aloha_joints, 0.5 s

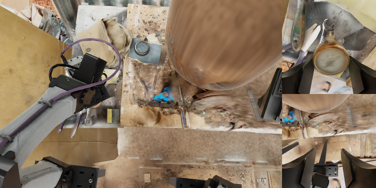R joints -20 65 90 -78 -12 -15, 222 -281 317, 63 -1 -78, -1 -100 0, 49. L joints -16 81 45 -36 -17 -47, 258 180 55, 35 19 -91, 53 -85 3, 62. Camera 55 1 778, 32 2 -95, 11 -99 1
[-0.286, 1.418, 0.781, -0.633, -0.293, -0.812, 0.71, -0.345, 1.139, 1.576, -1.353, -0.208, -0.256, 0.57]

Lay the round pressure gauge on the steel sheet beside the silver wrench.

[-0.283, 1.465, 0.733, -0.555, -0.322, -0.832, 0.24, -0.345, 1.139, 1.576, -1.353, -0.208, -0.256, 0.57]
